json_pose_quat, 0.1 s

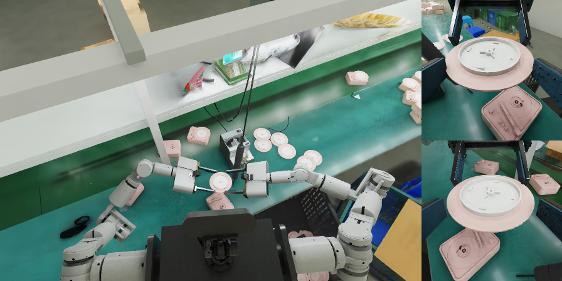R 366 -84 199, 17 90 -41, 98 -18 1, 94. L 378 -12 194, -15 -93 -33, -99 17 -2, 88. Camera -103 21 1254, 56 -3 -83, -7 -100 -1
{"right": {"position": [0.366, -0.084, 0.199], "rotation": [0.345, -0.643, -0.540, -0.420], "gripper": 0.094}, "left": {"position": [0.378, -0.012, 0.194], "rotation": [0.438, 0.521, -0.626, 0.381], "gripper": 0.088}}

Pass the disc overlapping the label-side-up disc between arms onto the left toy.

{"right": {"position": [0.365, -0.087, 0.200], "rotation": [0.344, -0.644, -0.539, -0.419]}, "left": {"rotation": [0.439, 0.520, -0.626, 0.381], "gripper": 0.083}}
